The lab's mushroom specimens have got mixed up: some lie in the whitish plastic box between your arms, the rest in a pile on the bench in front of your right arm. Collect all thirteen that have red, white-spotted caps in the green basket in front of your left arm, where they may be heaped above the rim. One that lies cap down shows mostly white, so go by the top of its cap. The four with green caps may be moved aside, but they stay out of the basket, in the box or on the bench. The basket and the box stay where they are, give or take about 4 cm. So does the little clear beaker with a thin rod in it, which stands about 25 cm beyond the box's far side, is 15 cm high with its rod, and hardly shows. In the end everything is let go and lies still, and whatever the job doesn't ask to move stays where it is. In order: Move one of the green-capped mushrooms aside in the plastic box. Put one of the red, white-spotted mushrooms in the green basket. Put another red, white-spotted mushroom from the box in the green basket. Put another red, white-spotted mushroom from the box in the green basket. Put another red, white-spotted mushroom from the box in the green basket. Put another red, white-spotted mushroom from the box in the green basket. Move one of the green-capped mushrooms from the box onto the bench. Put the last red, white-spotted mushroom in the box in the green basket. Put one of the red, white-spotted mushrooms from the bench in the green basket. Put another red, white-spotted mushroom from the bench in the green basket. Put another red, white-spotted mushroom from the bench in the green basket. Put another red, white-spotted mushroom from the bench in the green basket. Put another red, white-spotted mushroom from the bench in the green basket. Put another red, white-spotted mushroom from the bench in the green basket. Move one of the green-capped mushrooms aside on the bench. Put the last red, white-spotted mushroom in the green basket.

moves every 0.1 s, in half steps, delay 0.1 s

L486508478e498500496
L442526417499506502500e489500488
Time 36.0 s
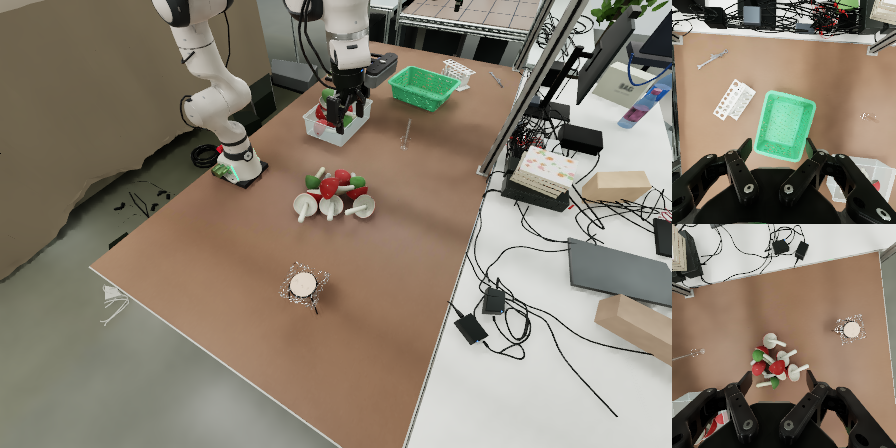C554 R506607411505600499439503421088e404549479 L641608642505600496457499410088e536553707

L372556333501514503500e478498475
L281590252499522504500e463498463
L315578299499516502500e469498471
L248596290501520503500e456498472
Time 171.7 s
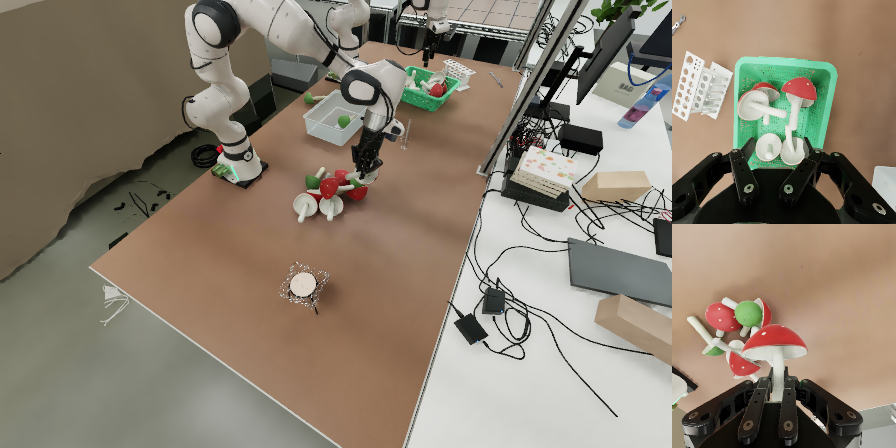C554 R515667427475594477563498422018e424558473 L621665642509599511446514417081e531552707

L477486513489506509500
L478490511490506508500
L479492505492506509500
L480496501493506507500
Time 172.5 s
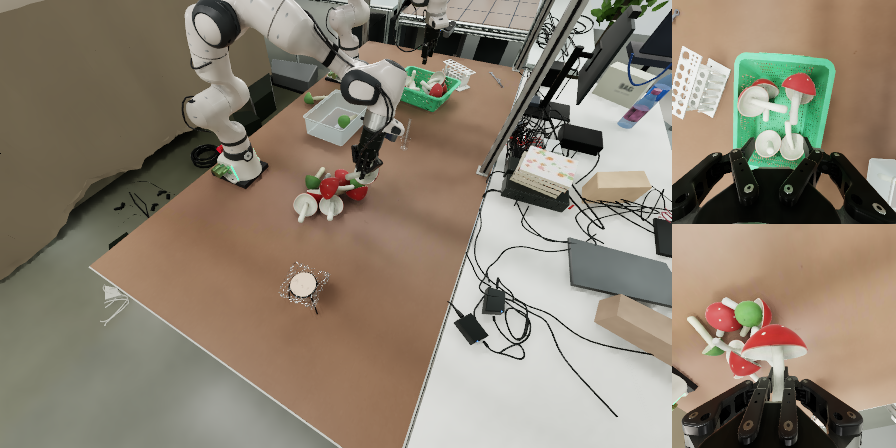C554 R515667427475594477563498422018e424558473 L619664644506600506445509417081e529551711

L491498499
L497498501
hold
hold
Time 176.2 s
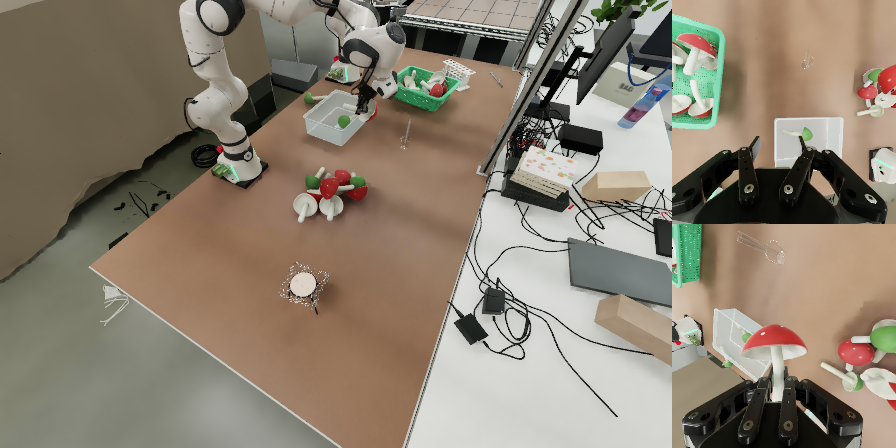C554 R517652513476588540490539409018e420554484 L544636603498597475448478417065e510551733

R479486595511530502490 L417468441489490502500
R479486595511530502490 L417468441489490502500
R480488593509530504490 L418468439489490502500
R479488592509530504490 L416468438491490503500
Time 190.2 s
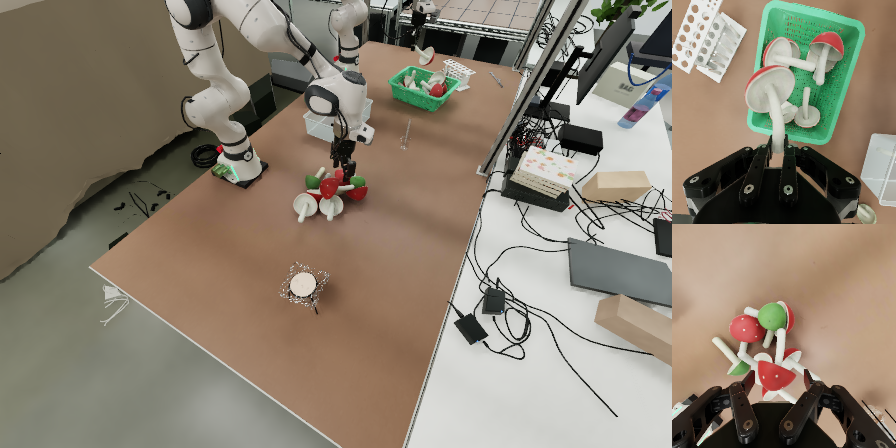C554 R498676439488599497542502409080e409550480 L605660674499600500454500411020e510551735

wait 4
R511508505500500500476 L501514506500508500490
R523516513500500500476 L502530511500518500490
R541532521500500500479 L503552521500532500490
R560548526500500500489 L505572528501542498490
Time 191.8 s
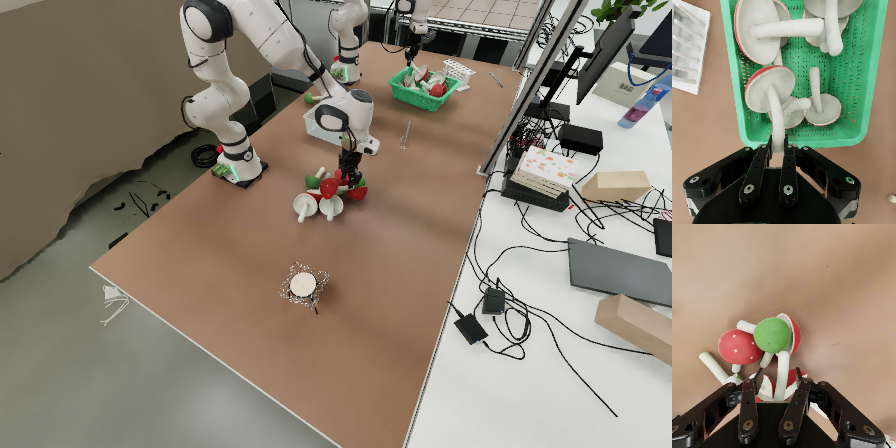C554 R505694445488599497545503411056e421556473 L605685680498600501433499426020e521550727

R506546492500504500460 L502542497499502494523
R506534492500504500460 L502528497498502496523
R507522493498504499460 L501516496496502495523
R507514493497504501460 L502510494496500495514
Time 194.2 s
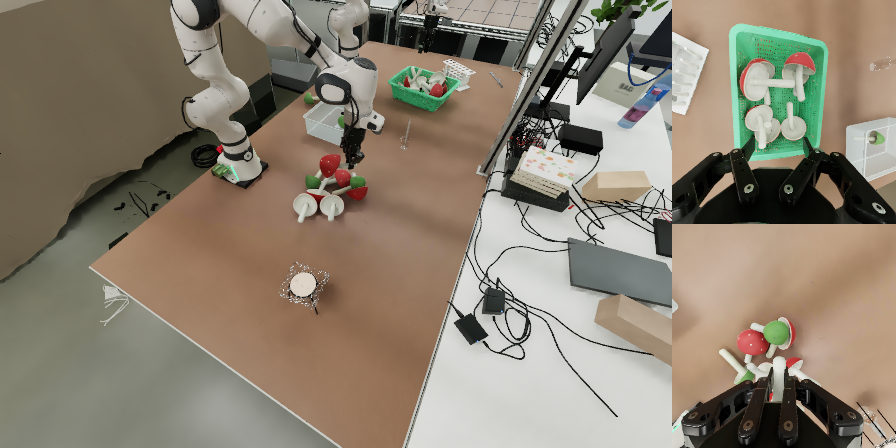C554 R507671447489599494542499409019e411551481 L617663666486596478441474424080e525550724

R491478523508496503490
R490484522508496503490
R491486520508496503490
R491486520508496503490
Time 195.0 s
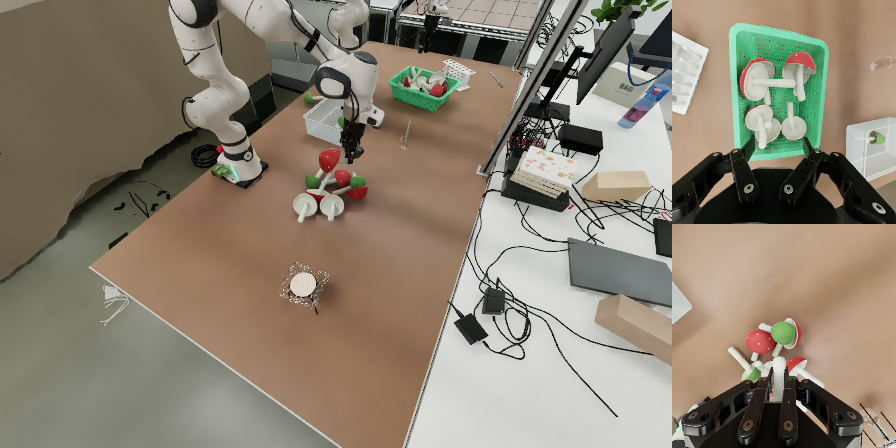C554 R506668450488599497543503410019e410550482 L617663666485596478441474424080e525550724

R499502497
R499504497
R499504497
R499504497
R499504497
hold
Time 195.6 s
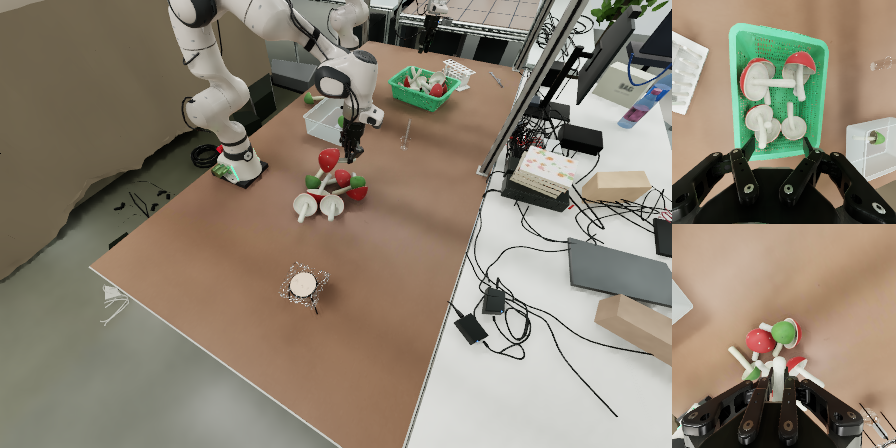C554 R506668450488599497543503410019e409550482 L617663666485596478441474424080e525550724

hold
hold
hold
R502498516498496496490 L489498488499504504485
R503492531496494492490 L478494475497506508485
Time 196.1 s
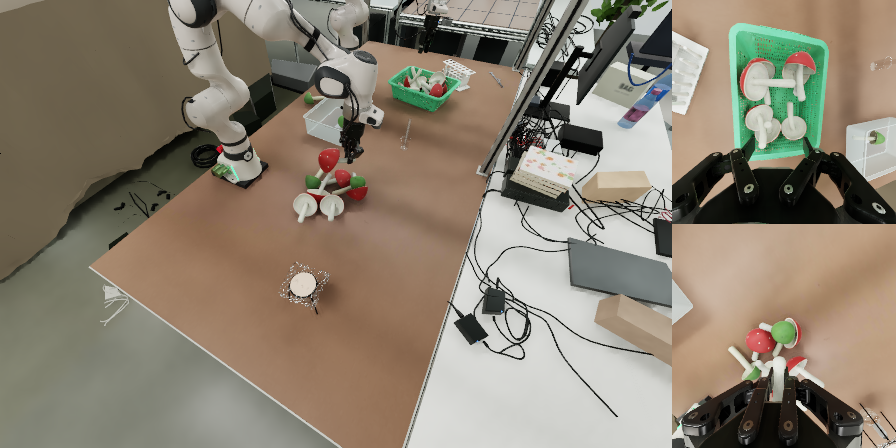C554 R506668450488599498543503410019e409550483 L617663666485596478441473424077e525550724

R506484555493488486490 L462488453495510514488
R505478574490484479490 L452484439494512515500
R504472587488482475490 L446484430495516518500
R499468594487480472490 L447484425494516520500
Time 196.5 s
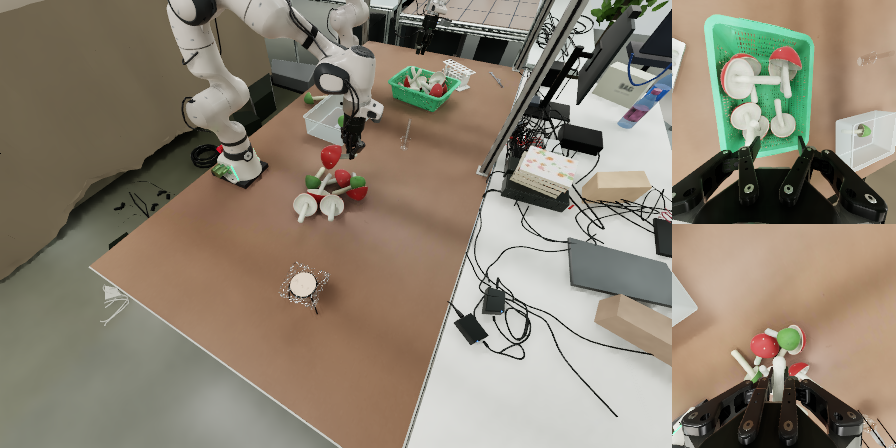C554 R508667459494600495550498413019e406549486 L609661658476594475439466429065e526550723

R496466594487482472490 L447486425494518520500
R493466592486482471490 L450488425495518521500
R494468590486482471490 L450490425495518521500
R495470589486482471490 L450490425495518521500
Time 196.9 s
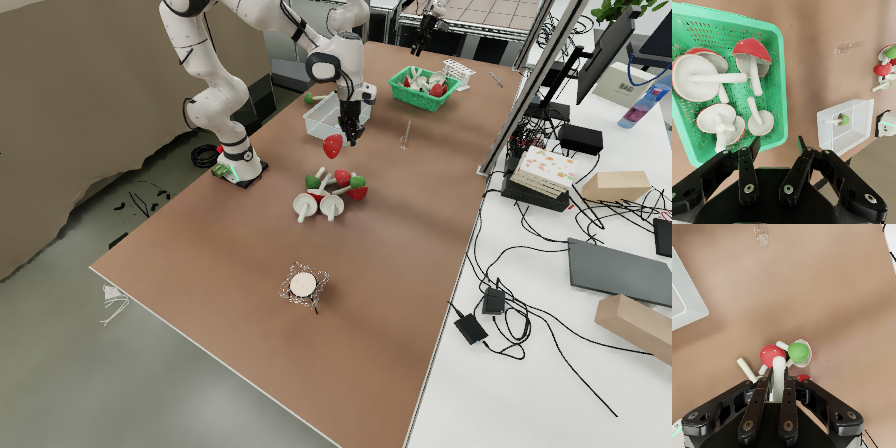C554 R510663473507599490559487420019e397548494 L599657647464589473438455436065e527550720

R497470590489484470490 L450490425497518519500
R499472591489486470490 L450492425497518519500
R500470592489486470490 L450492425495518521500
R499470594489486470490 L450494425495518521500
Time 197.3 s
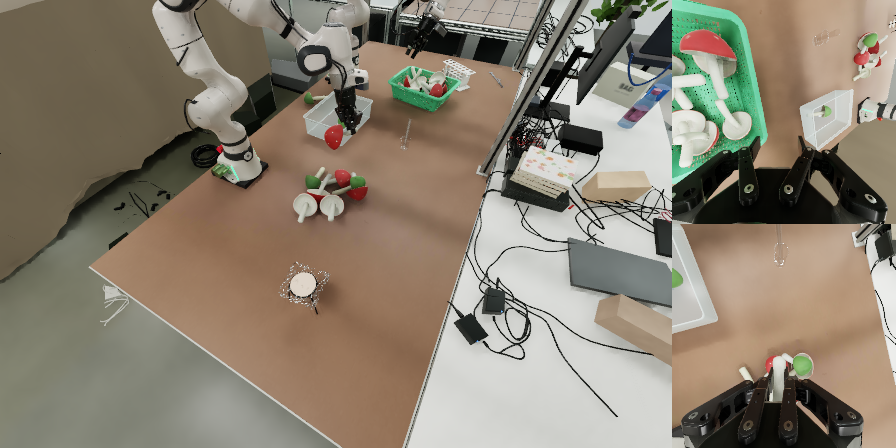C554 R510660487520597486565476428019e389548499 L590654635452583473437446444065e530551714

R500470592489486470490 L450494425495518521500
R500470589487486469490 L450496425497518519500
R501470588487484469490 L450496425497518519500
R503472589487484469490 L450498425495518521500
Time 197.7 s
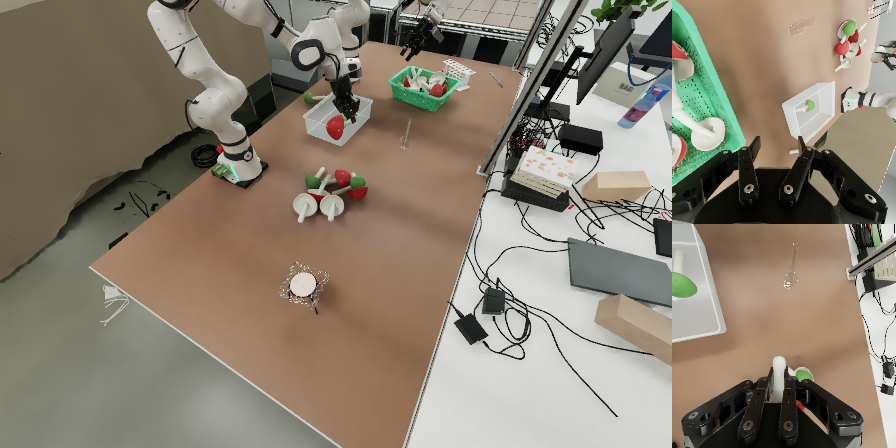C554 R511657502533593484568465436019e383548504 L580651624441576475439437452065e532552707

R503472589487484469490 L450498425495516521500
R504470590488484468490 L451500426497516522500
R504470590490484469490 L451500426497518522500
R504470590490482469490 L451502423495518521500
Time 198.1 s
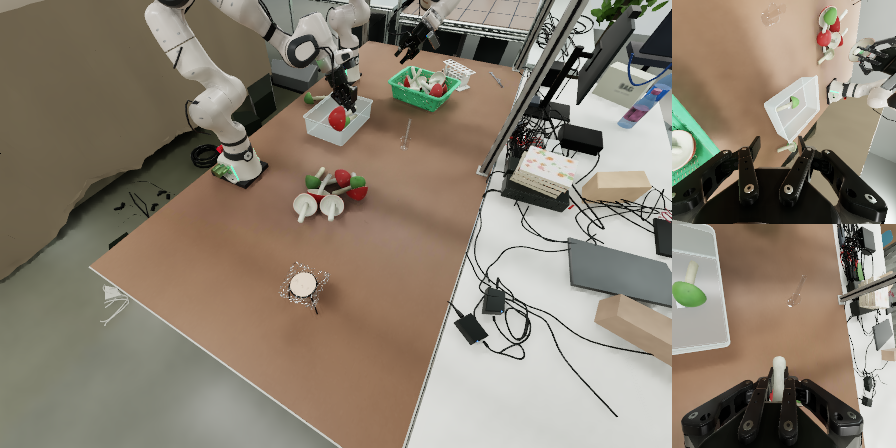C554 R512655516545587483569453445019e378550508 L571648613430568477443428460065e535554700

R505470588490482469490 L451502423495518521500
R508470585490484469490 L451504423497518519500
R509472583490484469490 L451504423497518519500
R510470584490484469490 L451504423495518521500
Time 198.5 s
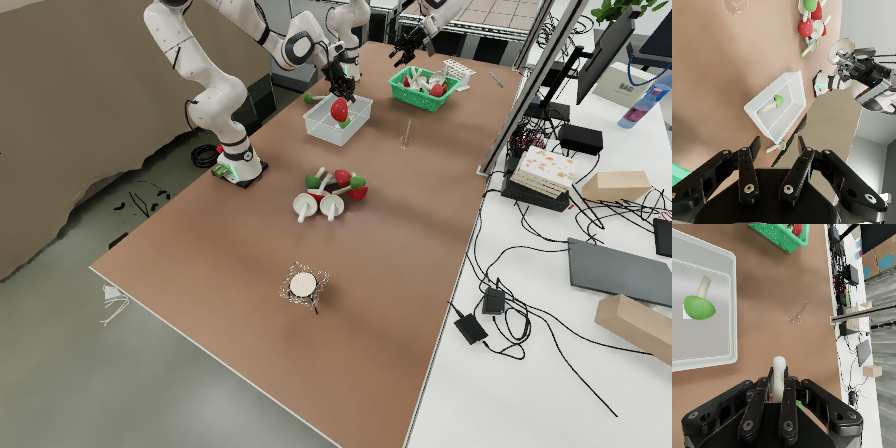C554 R513652530557581484568443455019e375551513 L561646601422559481448421468065e538558691

R509470586490482469490 L451504423495518521500
R511470587490482469490 L451506423497518522500
R513468591488482468490 L451506423497518522500
R515466592488482468490 L452506421495518521500
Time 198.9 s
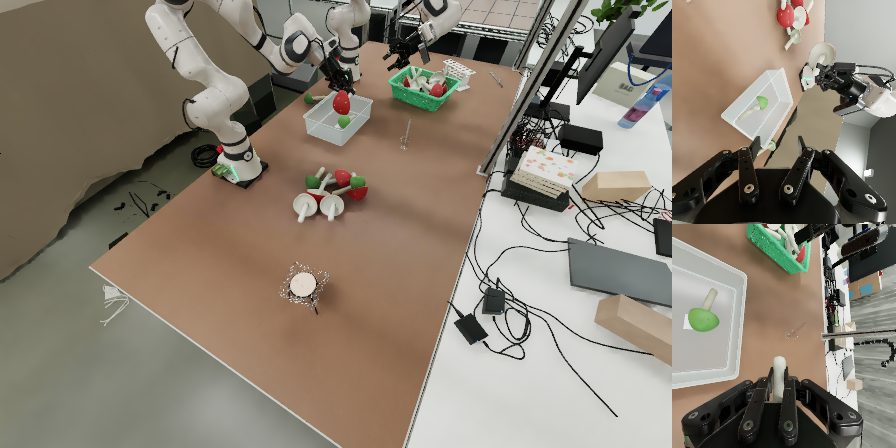C554 R513651543568573487565433465019e371555521 L552644590414549486455414476065e541563683

R517464596491482467490 L452508421495518521500
R517462596491482467490 L452508421495518521500
R517462596491482467490 L452508421495518521500
R516462598491482467490 L452508421495518521500
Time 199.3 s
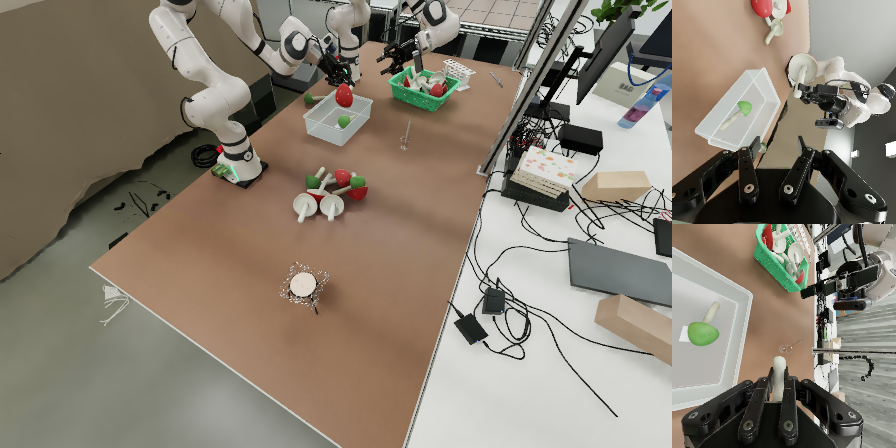C554 R514649557577563490560424475019e368561531 L542642579408539492463409483065e544569674

R515464588491484470490 L453508420497518522500
R515468573494486474490 L457510425497518522500
R513470552497490479490 L473512440500512517500
R511474537501494484490 L480512448503510514500
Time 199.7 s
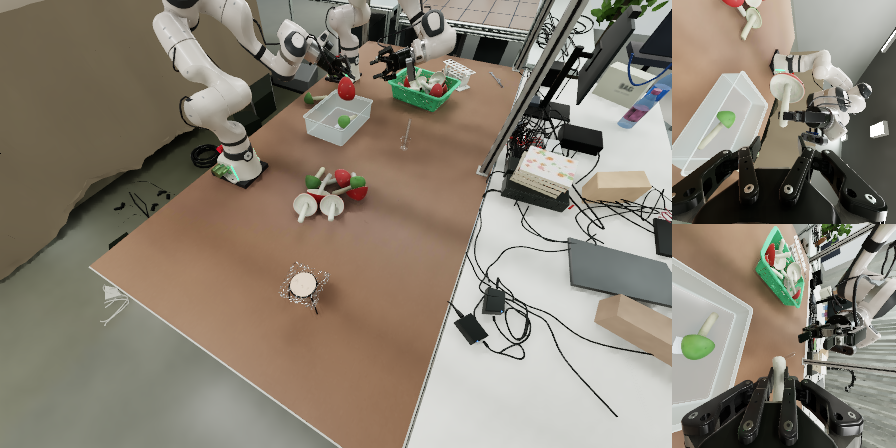C554 R515648566583555493554417483019e364568539 L534641569404529499471405492065e547578666

R509476526503496488490 L484510455504508512500
R509478523504496491490 L485506458505508511500
R506480523504496493490 L487506462506506509500
R506480523504496493490 L493508468507504507500
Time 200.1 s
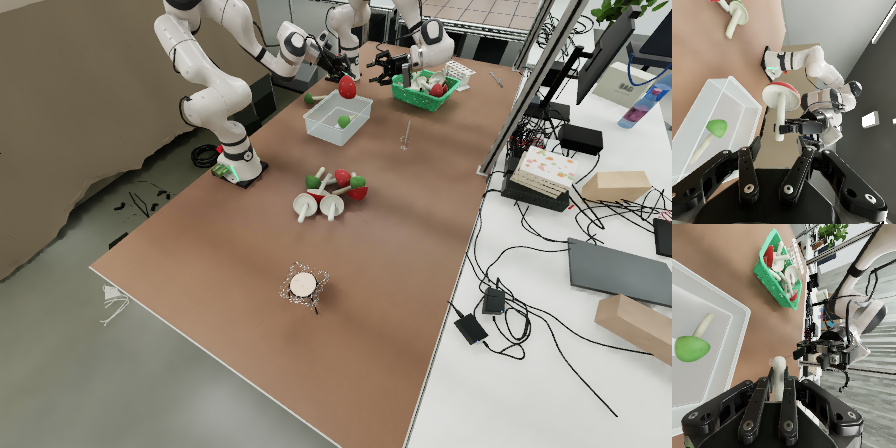C554 R516647566584554493552416484019e363570542 L530641564403524503476403496065e548584661

R505480525504496493490 L496508473507502507500
R504482519504498493490 L497508476508502506500
R502488511 L496508478508502506500
R502492504 L496508478508502506500
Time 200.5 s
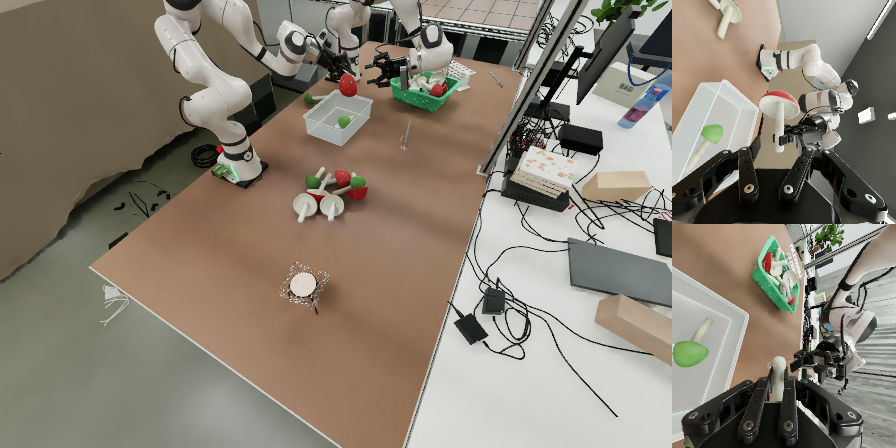C554 R516645569585552495550415483019e363571542 L528641561402522505478402497065e549589658

L496508478508502506500
L499508480508500506500
L501510484509498504500
L505510489511498502500
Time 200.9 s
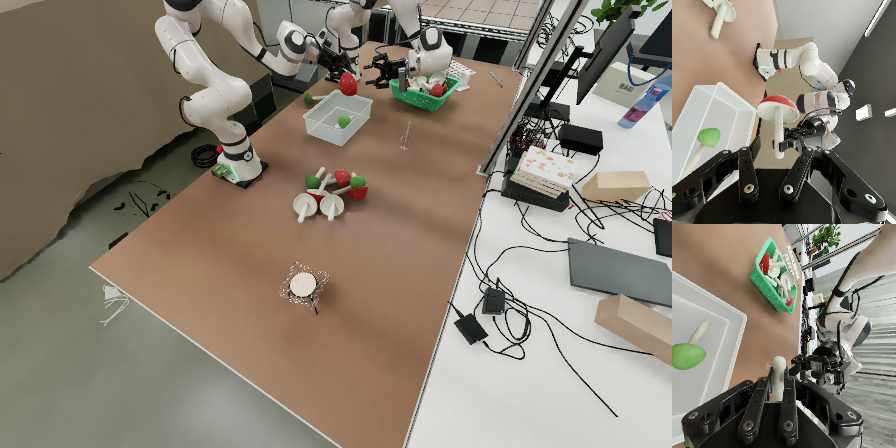C554 R516644569586551495549415483019e362572543 L526641559402520506480402498065e550591657

L506508492509498501500
L506508495509498501500
L506508495509498501500
L505508496509498501500
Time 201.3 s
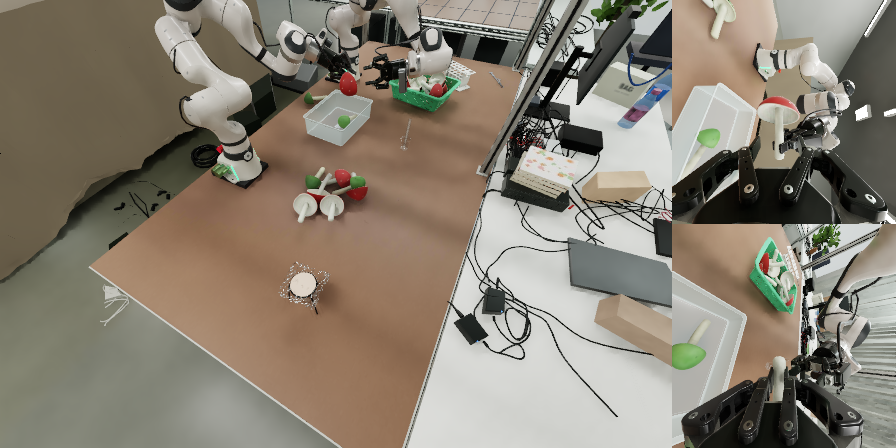C554 R517644569586551495549415483019e362572543 L527641558402520506480402497065e550593656

L505506496506498502500
L506504499
L504500501
hold
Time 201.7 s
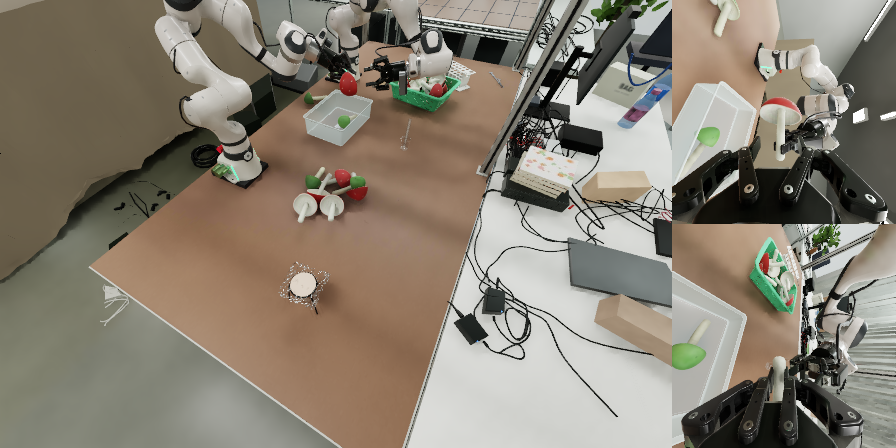C554 R517644569586551495549415483019e362572543 L527642558402518506481402494065e551594656

hold
hold
hold
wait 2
L488504504501500503487
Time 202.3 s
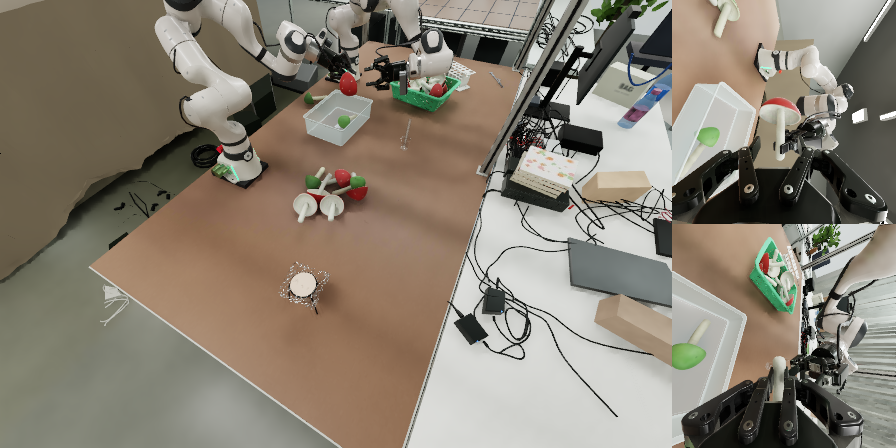C554 R517644569586551495549415483019e362572543 L527641558402518506481402494065e551594656

R502500501 L478508504503498507487
L458514508504498515490
L442520511505496521500
L436518509504494519500
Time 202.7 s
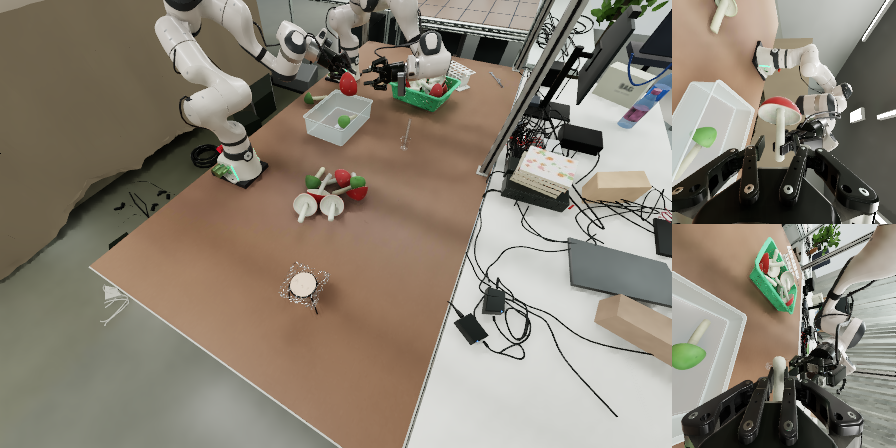C554 R517644569586551495549415483019e362572543 L524643559401514507486401492052e551594656

L435516507502492516500
L440512503499492509500
L443508502496492502500
L448504501496492499500
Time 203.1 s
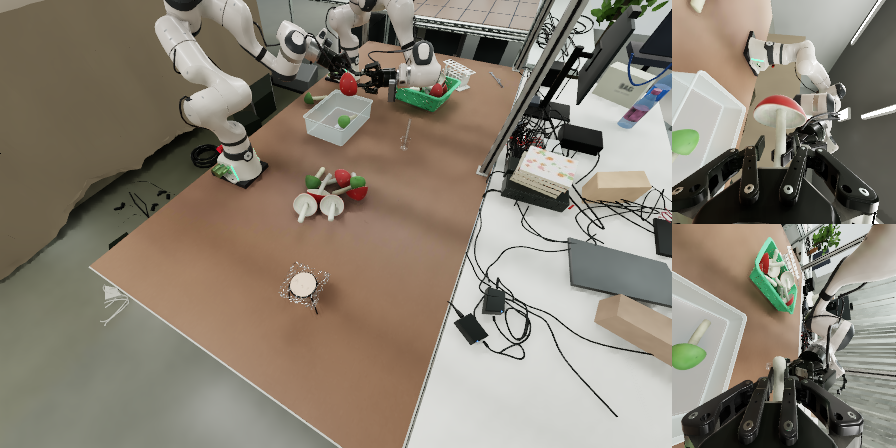C554 R517644569586551495550415483019e363572543 L515645560401506508493401488052e549593655

L451502501494492498500
L466502501494492498460
L477504501494490498460
L488504499494490498460
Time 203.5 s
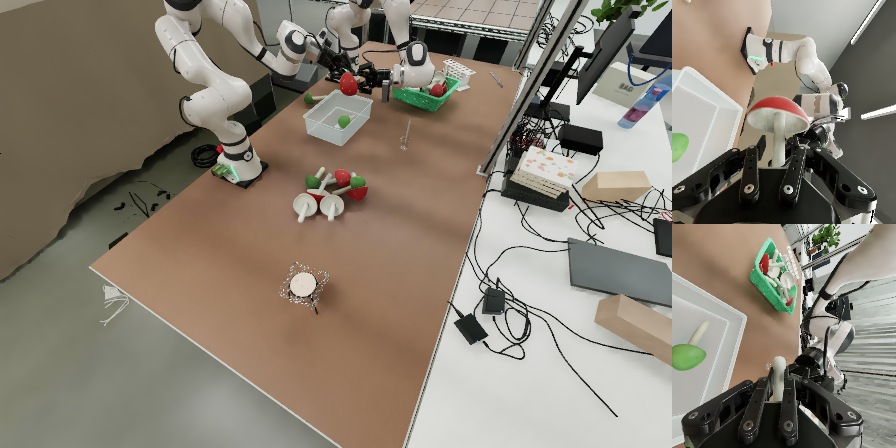C554 R517644570586551495550415483019e363571543 L510645560401506508493401488039e547591655

L493504500494490498462
L494504498494492498471
L494504498494492498481
R500500500498500499531 L494504498494492498482
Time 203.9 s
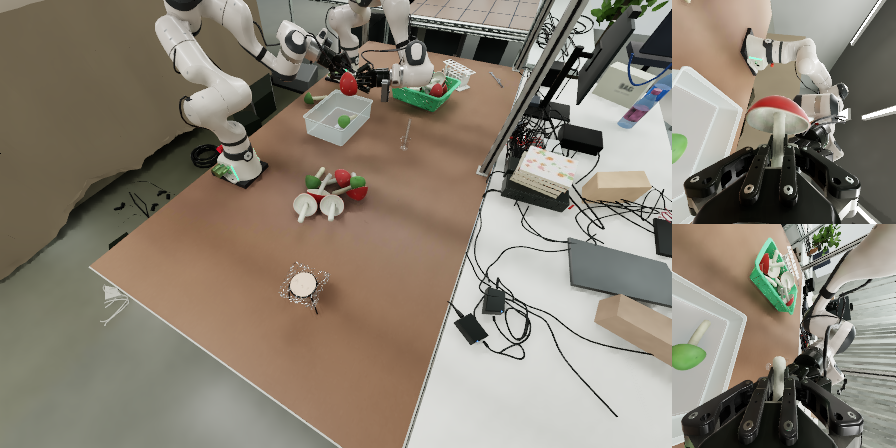C554 R517644570586551495550415483019e363571543 L510645560400507507493401489019e546589656

R500500500500500500531 L494504498496494499482
R500500500500500500530 L494504498497496501482
R500500500500500500521 L496504502
R484492502500500500512 L501504503
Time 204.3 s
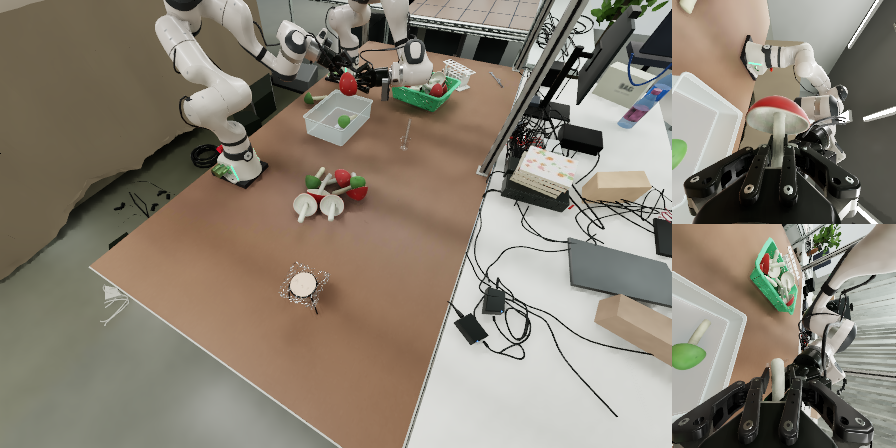C554 R517644570586551495550415483046e362571542 L509645560400507503493401491019e545587657

R467482502 L503504502
R441470494500500500530 L514504512499504494490
R417464483499502502530 L523504523497506491490
R425478478498502503527 L520502523497506491490
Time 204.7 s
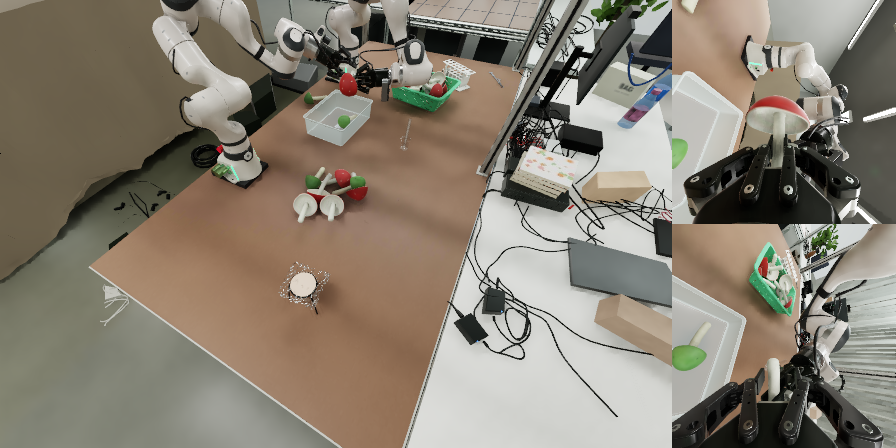C554 R513640570587550496548414483062e359570539 L510645560400508503492401492019e545586658

R438500453499504512518 L534504542494510484490
R453516427498506521510 L544506559493514478490
R469530404499506526500 L558508575491518474490
R473540397499506530500 L564504584490518472490
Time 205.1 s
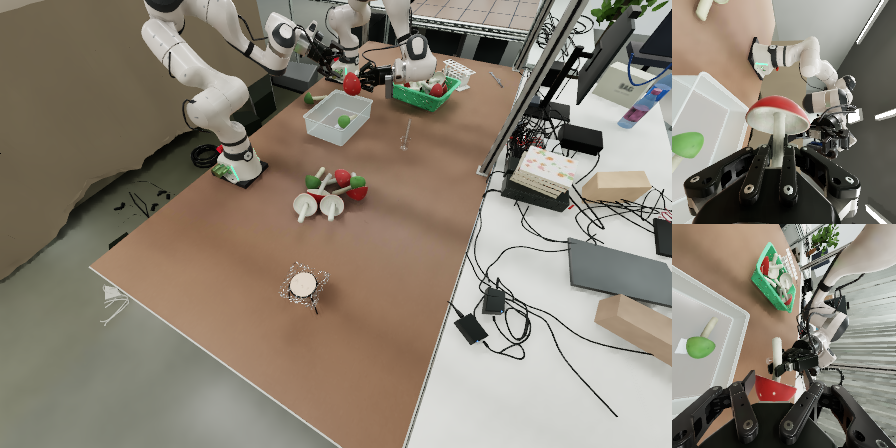C554 R507637563585553493551416482080e353566529 L515647564402518505482402496019e545583660

R475550398499504533500 L566502588490520472490
R474554403499504533500 L565502590490520472490
R474554407499502530500 L564504592489520473490
R473552412499502530500 L564506592491520474490
